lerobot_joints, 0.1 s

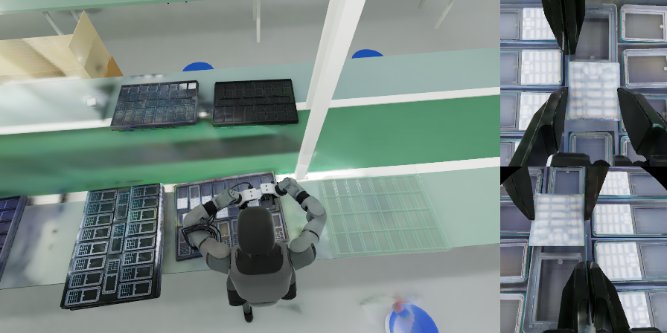R joints -74 -42 65 31 34 3 64, 313 -34 44, -8 69 -72, 100 9 -2, 1. L joints -77 53 -64 -7 -45 47 -40, 281 19 60, 4 -59 -81, -100 -8 1, 46. Camera -150 19 1161, 50 0 -87, -5 -100 -3
{"right_j1.pos": -74.2, "right_j2.pos": -41.9, "right_j3.pos": 64.9, "right_j4.pos": 31.1, "right_j5.pos": 33.8, "right_j6.pos": 3.4, "right_j7.pos": 64.0, "right_grip.pos": 1, "left_j1.pos": -76.9, "left_j2.pos": 52.9, "left_j3.pos": -63.7, "left_j4.pos": -7.4, "left_j5.pos": -45.4, "left_j6.pos": 46.8, "left_j7.pos": -40.1, "left_grip.pos": 57}

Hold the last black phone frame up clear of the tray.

{"right_j1.pos": -74.6, "right_j2.pos": -42.0, "right_j3.pos": 64.4, "right_j4.pos": 31.3, "right_j5.pos": 34.3, "right_j6.pos": 3.0, "right_j7.pos": 64.5, "right_grip.pos": 0, "left_j1.pos": -76.9, "left_j2.pos": 52.9, "left_j3.pos": -63.7, "left_j4.pos": -7.4, "left_j5.pos": -45.4, "left_j6.pos": 46.8, "left_j7.pos": -40.1, "left_grip.pos": 50}
